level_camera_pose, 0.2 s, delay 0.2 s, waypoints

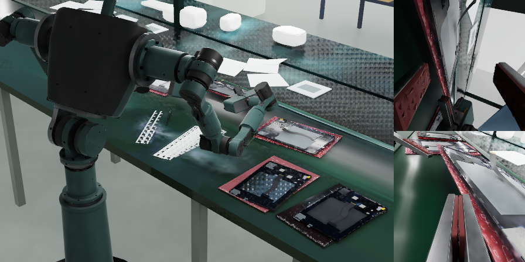R 134 1074 2311, -48 28 83, 84 -12 53, 0. L 36 1043 2385, 89 33 31, 24 -92 30, 50. Base. Head 0 62. Camera 1126, 0 47 88, 100 0 0
R534768828452528583584488553000 L509761846589533531524408530050 B500500500 E500500

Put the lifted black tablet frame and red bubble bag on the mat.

R536762829452520585585486551000 L509761846589533531524408530051 E500501
